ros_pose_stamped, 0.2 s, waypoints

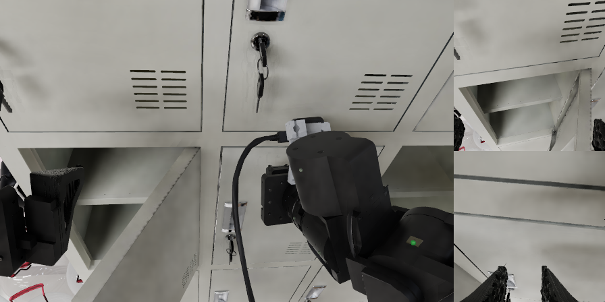R 370 -87 403, 86 10 -50, 11 -99 -2, 27. L 274 190 531, 89 -19 -42, -21 -98 0, 93. Camera 77 36 767, 68 -10 -73, -7 -100 7
right_pose: {position: {x: 0.3697, y: -0.0868, z: 0.4033}, orientation: {x: -0.866, y: -0.043, z: -0.496, w: 0.035}}
right_gripper: {position: 0.0268}
left_pose: {position: {x: 0.2739, y: 0.1900, z: 0.5314}, orientation: {x: 0.839, y: -0.091, z: 0.534, w: 0.055}}
left_gripper: {position: 0.0929}

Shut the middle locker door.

right_pose: {position: {x: 0.3385, y: -0.0969, z: 0.3963}, orientation: {x: -0.884, y: -0.044, z: -0.465, w: 0.017}}
right_gripper: {position: 0.0277}
left_gripper: {position: 0.0940}
